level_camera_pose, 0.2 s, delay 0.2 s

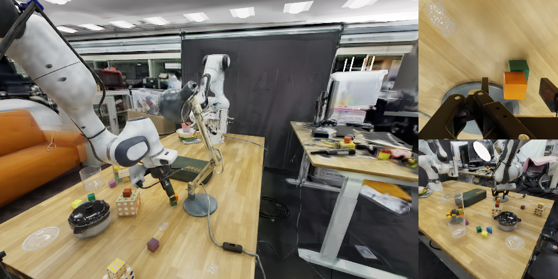R -155 454 608, 24 96 11, -48 2 88, 62. Camera 515, 1 32 95, 100 -2 0
R461613402524596511452502588062

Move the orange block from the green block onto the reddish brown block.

R463618404524596512453501588063
